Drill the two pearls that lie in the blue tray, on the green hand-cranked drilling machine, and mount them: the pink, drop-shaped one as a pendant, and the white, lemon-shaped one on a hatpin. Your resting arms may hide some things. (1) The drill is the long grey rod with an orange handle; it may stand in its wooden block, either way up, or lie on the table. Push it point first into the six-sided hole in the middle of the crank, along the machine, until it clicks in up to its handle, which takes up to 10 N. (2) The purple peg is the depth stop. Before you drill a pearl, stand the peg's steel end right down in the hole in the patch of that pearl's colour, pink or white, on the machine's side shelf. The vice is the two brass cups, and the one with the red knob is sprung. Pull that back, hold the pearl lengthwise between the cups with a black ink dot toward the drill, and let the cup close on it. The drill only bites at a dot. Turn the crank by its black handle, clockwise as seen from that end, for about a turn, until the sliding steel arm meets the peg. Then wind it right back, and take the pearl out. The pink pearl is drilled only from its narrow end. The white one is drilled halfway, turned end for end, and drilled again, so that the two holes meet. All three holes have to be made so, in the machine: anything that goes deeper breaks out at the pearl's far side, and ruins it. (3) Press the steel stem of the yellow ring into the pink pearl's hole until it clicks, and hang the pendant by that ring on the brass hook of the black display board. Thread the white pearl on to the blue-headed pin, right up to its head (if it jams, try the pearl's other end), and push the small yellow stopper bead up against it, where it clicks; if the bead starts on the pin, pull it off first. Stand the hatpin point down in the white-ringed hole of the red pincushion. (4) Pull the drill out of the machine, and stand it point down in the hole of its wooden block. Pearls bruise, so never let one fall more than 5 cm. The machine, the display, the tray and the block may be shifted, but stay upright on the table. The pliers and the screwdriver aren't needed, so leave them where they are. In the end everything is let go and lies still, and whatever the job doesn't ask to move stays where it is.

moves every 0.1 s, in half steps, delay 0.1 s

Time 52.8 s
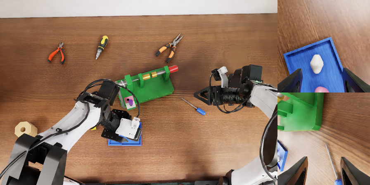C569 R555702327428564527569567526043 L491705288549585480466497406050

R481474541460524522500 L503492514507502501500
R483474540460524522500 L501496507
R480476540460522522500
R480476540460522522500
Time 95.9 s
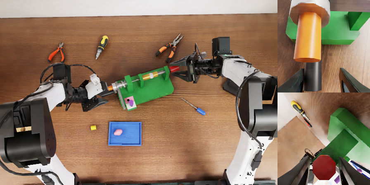C569 R531699350411543516521570432038 L467711326570568521533495406042

L496496513506500503500
L494496511506500503500
L496496510
L496498507
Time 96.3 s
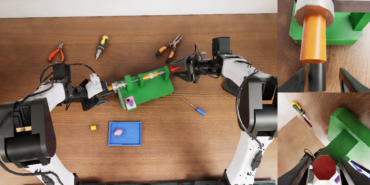C569 R531699350411543516521570432038 L467711327570568522533497405042

L497498506
hold
hold
hold
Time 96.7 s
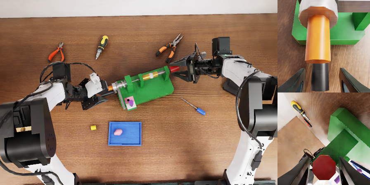C569 R531699350411543516521570432038 L467710328569569523532498405042

hold
R501500501 L484492496
R504500501500498500500 L470486490
R506502503 L460482486
R508500509 L455482486
R506500509 L459462487501502504500
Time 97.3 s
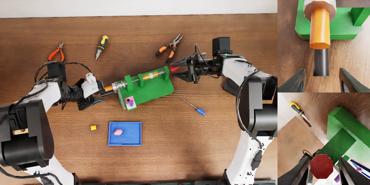C569 R531699350411544516521568430038 L462708327569569523533499406042

R503498506 L463440486504502510500
R501498504 L473442496507502510500
R500498503 L499444504507500516500
R500498503 L523452506501498518500
